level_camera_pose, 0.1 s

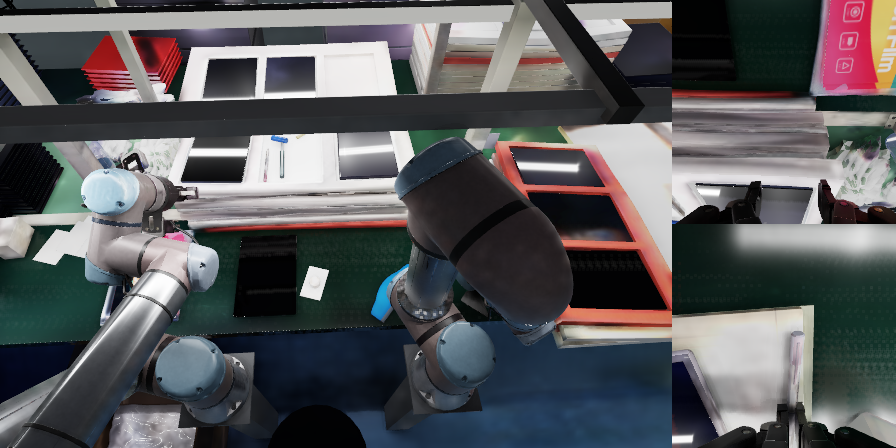R 385 948 555, -8 88 47, -100 -6 -7, 8. L -373 717 565, -3 79 61, -100 0 -5, 50. Camera 972, 0 83 56, 100 -1 0
R596737389492588547400494493008 L407679391497579561400500495050

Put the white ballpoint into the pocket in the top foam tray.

R596732389492588547400494493000
